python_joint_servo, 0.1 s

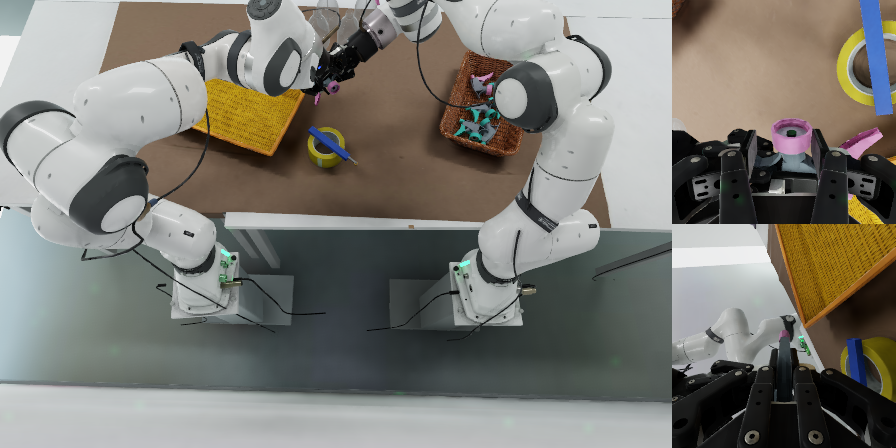R joints 8 26 22 -98 60 100 -27, 430 78 203, -57 75 -33, 13 -32 -94, 15. L joints -26 -19 -21 -137 -21 144 117, 408 48 218, 25 -34 -91, -54 73 -42, 48. Camera -278 19 1054, 33 1 -94, 3 -100 0
right.servo_j([0.140, 0.460, 0.380, -1.706, 1.048, 1.740, -0.468])
right.gripper.move(0.015)
left.servo_j([-0.448, -0.325, -0.366, -2.397, -0.369, 2.509, 2.043])
left.gripper.move(0.048)

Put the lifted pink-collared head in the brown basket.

right.servo_j([0.139, 0.470, 0.378, -1.695, 1.042, 1.738, -0.465])
right.gripper.move(0.000)
left.servo_j([-0.447, -0.464, -0.312, -2.367, -0.366, 2.331, 2.049])
left.gripper.move(0.047)
